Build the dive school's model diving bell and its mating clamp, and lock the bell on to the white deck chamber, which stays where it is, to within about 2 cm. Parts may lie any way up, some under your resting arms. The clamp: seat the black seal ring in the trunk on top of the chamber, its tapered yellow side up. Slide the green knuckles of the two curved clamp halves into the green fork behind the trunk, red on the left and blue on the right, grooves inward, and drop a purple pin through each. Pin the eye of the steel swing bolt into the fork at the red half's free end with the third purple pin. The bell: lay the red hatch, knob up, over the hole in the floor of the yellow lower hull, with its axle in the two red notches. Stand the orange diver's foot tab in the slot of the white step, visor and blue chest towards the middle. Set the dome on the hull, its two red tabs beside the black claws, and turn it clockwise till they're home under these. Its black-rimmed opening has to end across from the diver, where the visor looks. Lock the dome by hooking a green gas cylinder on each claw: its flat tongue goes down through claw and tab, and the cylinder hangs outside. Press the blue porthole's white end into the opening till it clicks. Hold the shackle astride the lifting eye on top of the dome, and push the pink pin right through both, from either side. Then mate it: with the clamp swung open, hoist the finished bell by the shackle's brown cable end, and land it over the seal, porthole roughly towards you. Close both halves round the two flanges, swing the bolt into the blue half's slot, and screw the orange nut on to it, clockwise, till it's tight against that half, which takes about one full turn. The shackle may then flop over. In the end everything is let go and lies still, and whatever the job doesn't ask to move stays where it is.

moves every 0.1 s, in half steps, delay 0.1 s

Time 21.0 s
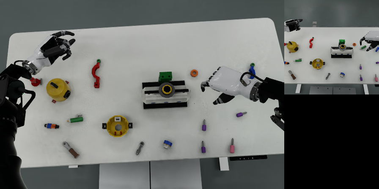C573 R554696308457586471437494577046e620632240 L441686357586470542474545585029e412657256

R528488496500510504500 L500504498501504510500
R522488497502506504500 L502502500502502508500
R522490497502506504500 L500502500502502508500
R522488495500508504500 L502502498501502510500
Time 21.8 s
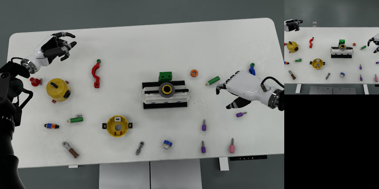C573 R564694305450583475447493584046e624629231 L442688356591482538472541587029e411655256

R526488494500510504500 L502504500503502510500
R520490497500506504500 L500502498502502508500
R520490497500506504500 L500502498502502508500
R524488497500510504500 L500504498501504510500
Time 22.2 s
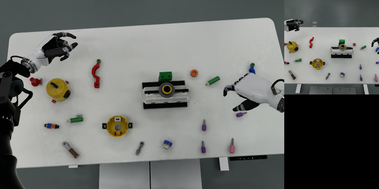C573 R569692303446581476452494587046e626627226 L442689355592487536471537588029e410654256

R528488494500510504500 L502504500501504510500
R528488494500510504500 L502504500503502510500
R528488494500510504500 L504504498503502510500
R528488494500508504500 L500504498501504510500
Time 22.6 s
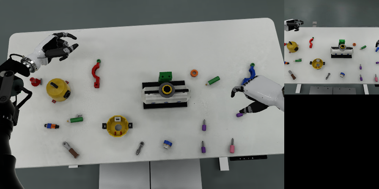C573 R575690301442579479459494591046e626624222 L443690355594494534470534589029e410653256

R528490494500508504500 L500504500501504510500
R522492497502508502500 L502502500504502506500
R522490495500508502500 L504502498504502506500
R524490493500508504500 L500506498501504510500
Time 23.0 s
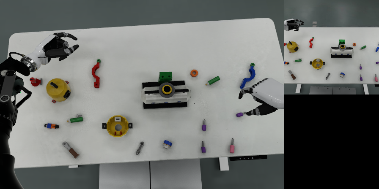C573 R579689299439577481463494593046e627622218 L443691355595498532470531590029e410653257

R530490494500510504500 L498506498501504510500
R530490494500510504500 L502502500503504510500
R530488494500510504500 L504506498503504510500
R530488496500510502500 L502504498503502510500
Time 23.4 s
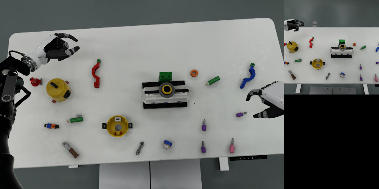C573 R584688297436575483469494595046e627620215 L443693354595505529471527592029e410652257

R530488496500510502500 L500504498503502510500
R522490497500508502500 L500502500502502508500
R522492495500508502500 L500502500502504508500
R524490493500508504500 L502504498504504508500
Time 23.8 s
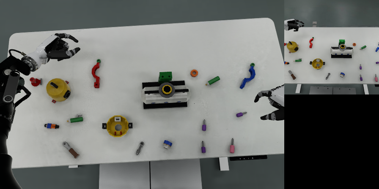C573 R589687295433573486475496597046e626618211 L443694354595511527471524593029e409651257

R530488494500510504500 L502504498504504508500
R530488496500510504500 L502506498503504510500
R530488494500510504500 L500504500503504510500
R528490494500510504500 L502502498503504510500
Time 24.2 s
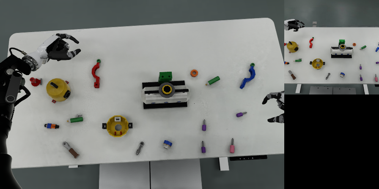C573 R594685293430571489481497598046e626616209 L443695354595516525472520594029e409650257

R530488494500508502500 L502502498503504510500
R522490497502506502500 L500502500504502506500
R512494501 L500510498507506516500
R504496502 L504518494510512531500
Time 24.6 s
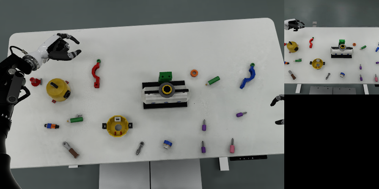C573 R598684292428569492486497599046e625615207 L444696353595522523473516595029e409649257

R502496504 L506518492512516533500
R502496504 L506516494512516533500
R500496504 L506518494512516533500
R500496504 L508514494514518531500
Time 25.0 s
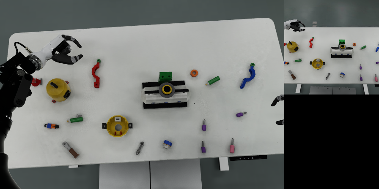C573 R599684292428569493486497599046e625615206 L445701352589543516481502598029e409647257

R500496504 L506516494514518531500
R500498502 L504518494514518531500
L506518492514518531500
L506518492514520531500
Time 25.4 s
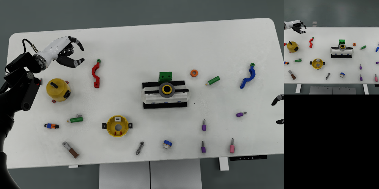C573 R599684292428569493487496599046e625615206 L446705350578561510495490599029e409645258

L506518494514522529500
L508518494514522529500
L510518493514522529500
L510518493512522529500
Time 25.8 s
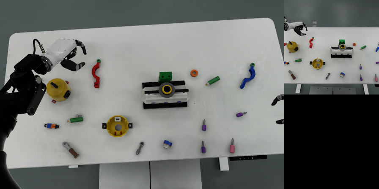C573 R599684292428569493487496599046e625615206 L447710348562578506516479597029e410643259

L508518494512522529500
L510518495512524527500
L510518493512526527500
L508518492512526527500
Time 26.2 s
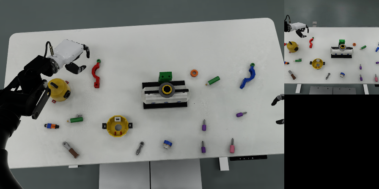C573 R599684292428569493486496599046e625615206 L448714347546589504537477590029e412642260

L508518494512526527500
L510518495512524527500
L508510496507514514500
L508508496505514512500
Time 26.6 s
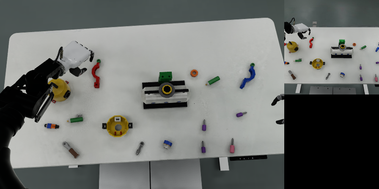C573 R599684292428569493486496599046e625615206 L449718346532595505552478582029e414642262

L504512496507520518500
L506510496507518516500
L504508498507514516500
L504510498505516516500
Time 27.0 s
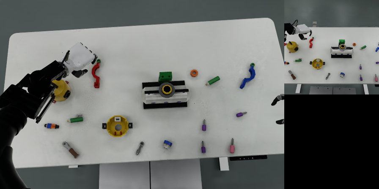C573 R599684292428569493486496599046e625615206 L449720345521597507564481575029e415641262

L508510496505516514500
L504506498505512510500
L504506498503510510500
L504508498503512510500
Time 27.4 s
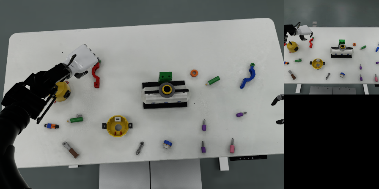C573 R599684292428569493486496599046e625615206 L450722344512599508573486567029e417641263

L506506498503512510500
L504506498503510510500
L504504500504510508500
L504504500502508506500
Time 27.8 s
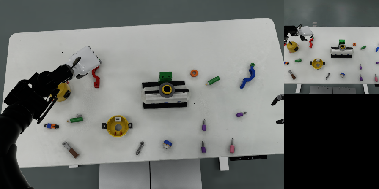C573 R599684292428569493486496599046e625615206 L450724344506599510579489561029e418641264

L502504500502506506500
L502504498502506506500
L502506498504506506500
L504506500504508506500
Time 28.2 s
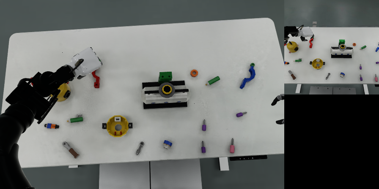C573 R599684292428569493486496599046e625615206 L450725344502599511581492558029e419641265

L504506498502508506500
L502506498502506506500
L502506500502506506500
L504506500502508506500
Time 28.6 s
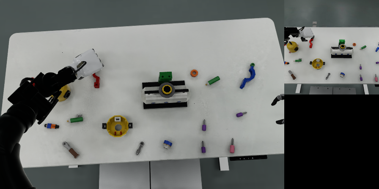C573 R599684292428569493486496599046e625615206 L450726343499599512584495554029e420641265

L502504500502506506500
hold
hold
hold
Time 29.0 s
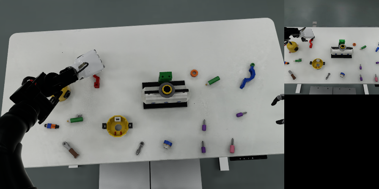C573 R599684292428569493486496599046e625615206 L451727343496599513586497551029e421642266

hold
L502514500502504502500
L502526500502506504500
L502532498500506504500
L502526498500506504500
L502522498
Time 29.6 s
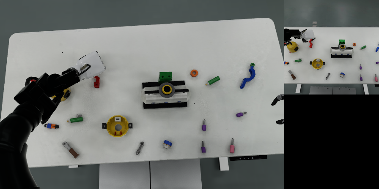C573 R599684292428569493486496599046e625615206 L451731344494599514588498548029e423645266

L500514498
L500512498500502502500
L498514500
L500518500
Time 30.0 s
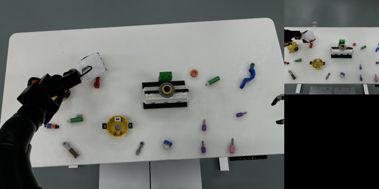C573 R599684292428569493486496599046e625615206 L451733344493599515588500547029e425647266

L500518498
L502512498
L500506498
hold
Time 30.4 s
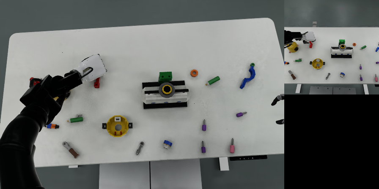C573 R599684292428569493486496599046e625615206 L451736344492599515588500547029e426649266

hold
hold
L500502498500500500473
L500500500500500500473
hold
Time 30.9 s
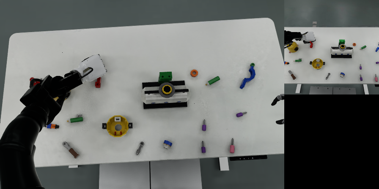C573 R599684292428569493486496599046e625615206 L451736344492599514589500546009e426649266

L498500500500500500495
L500500500500500500495
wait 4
L500486500
L500472500
L498454504
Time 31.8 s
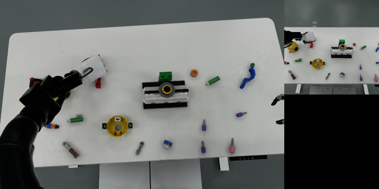C573 R599684292428569493486496599046e625615206 L452734343493599514589500546009e425647266

L496444504
L496462506
L496484506
hold
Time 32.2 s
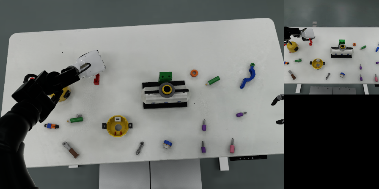C573 R599684292428569493486496599046e625615206 L451727344493599514589500547009e422641266

hold
L525488487502512500495
L550478473502522500495
L562472470502526500495
L535480484502516500495
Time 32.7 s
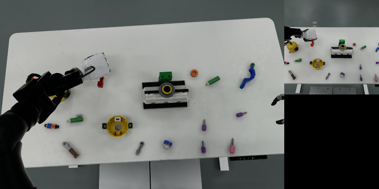C573 R599684292428569493486496599047e625615206 L458725340494599515593500537009e422638266

L535480484500516500495
L548478475500522500495
L564472470502528500495
L539484482502518500495
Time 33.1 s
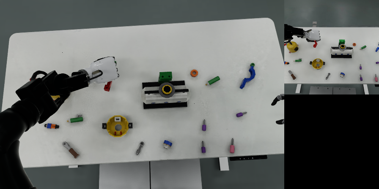C573 R599684292428569493486496599047e625615206 L468720334496599517598500522009e423634267

L539482482502518500495
L552478475500524500495
L566472468500528500495
L541482482502516500495
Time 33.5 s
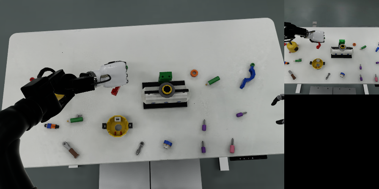C573 R599684292428569493486496599047e625615206 L477717329498599517600500507009e425631267

L541482482502516498495
L554478475502524498495
L566474468500528500495
L541482480500516500495
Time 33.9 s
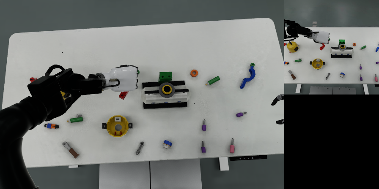C573 R599684292428569493486496599047e625615206 L485714325501598518600500495009e427628268

L535486486502514500495
L537488484502516500495
L541486482500516498495
L533488486500514498495
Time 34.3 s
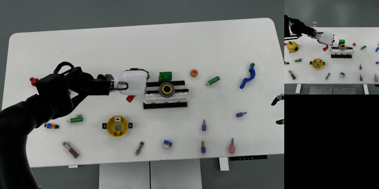C573 R599684292428569493486496599047e625615206 L492711322503598517599500484009e430627269

L525490491502510500495
L516494495502506500495
L512502497
L512508499
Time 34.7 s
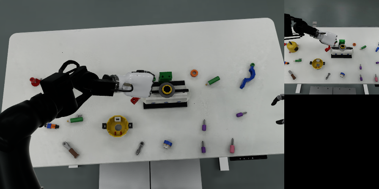C573 R599684292428569493486496599047e625615206 L496710320504598518598500478009e432627269

L512512501500504500495
L512512499
L512512499
L512510499500502500495
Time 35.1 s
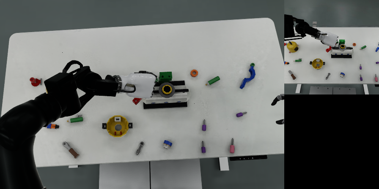C573 R599684292428569493486496599047e625615206 L498712320504598518597500477009e434628270

L506504498
L504500498
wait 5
L504502500
L506502502498500500495
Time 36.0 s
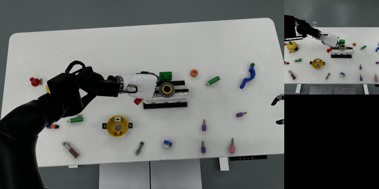C573 R599684292428569493486496599047e625615206 L499713320504598518597500476009e435629270

L510502505
L512500507
L510500505
L506496502
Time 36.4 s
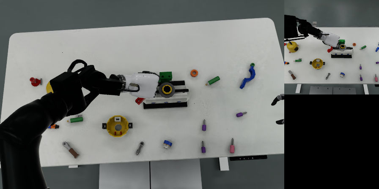C573 R599684292428569493486496599047e625615206 L501713321503599517597501476009e437630270

L504496502
L504496502
L504496504
L504496504
L504496502
L502496502
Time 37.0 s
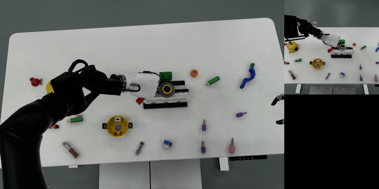C573 R599684292428569493486496599047e625615206 L501714321504599517597501476009e437630271

L502496502
L502496502
L502496502
L502496502
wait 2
L506498504
L510498509
L510500507
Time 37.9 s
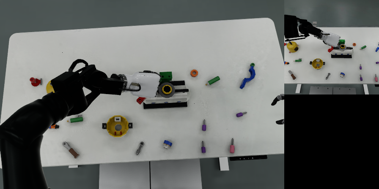C573 R599684292428569493486496599047e625615206 L502712322504598517597500476009e438631271

L510504505
L512504505
L510504503
L506506498
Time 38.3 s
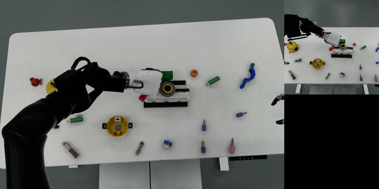C573 R599684292428569493486496599047e625615206 L504712323504598517597500476009e439631271

L502506496
L502506496
L502506496
L502506496
L500506496
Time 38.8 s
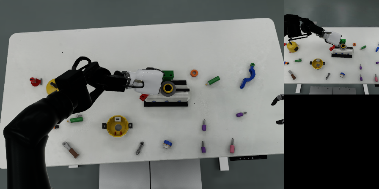C573 R599684292428569493486496599047e625615206 L504712323504598517597500476009e440632271

L500506496
L500506496
L500506496
L500506496
L500506494
L500506494
L500506496
L498504496
L498504496
L492504492
L487504487
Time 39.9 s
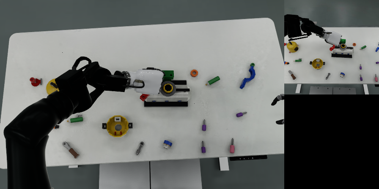C573 R599684292428569493486496599047e625615206 L505712323505598517597499476009e439631271

L481504491
L478504495
L482502497
L482502495
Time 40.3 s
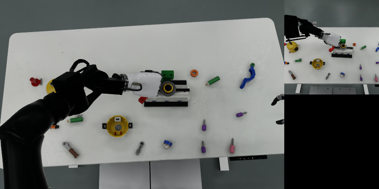C573 R599684292428569493486496599047e625615206 L503713321505598517597499476009e437630271

L480502495
L480504495
L486502499
L490502501
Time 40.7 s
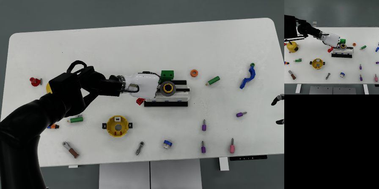C573 R599684292428569493486496599047e625615206 L501713320505598517597499476009e436630270

L492502502
L492504502
L492504502
L494502502
L496502500
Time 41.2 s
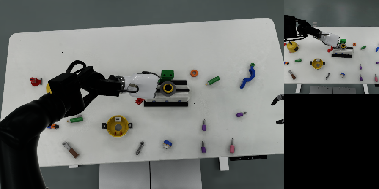C573 R599684292428569493486496599047e625615206 L500713320505598517597499476009e436630270

hold
hold
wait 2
L502498504502504496495
L504498508506508494495
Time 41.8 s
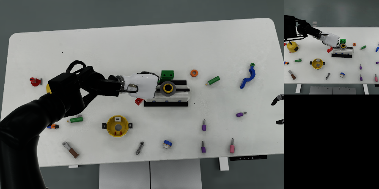C573 R599684292428569493486496599047e625615206 L500713320505598518597499475009e435630270

L505500510508508492495
L508502508506508492495
L504502504502506496495
L504502498
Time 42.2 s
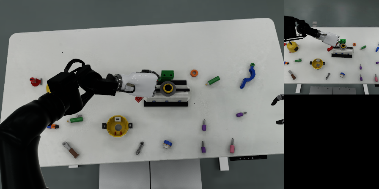C573 R599684292428569493486496599047e625615206 L500712322510597522595497470009e435632270

L504500498
L504502498
L504502498
L504500496
hold
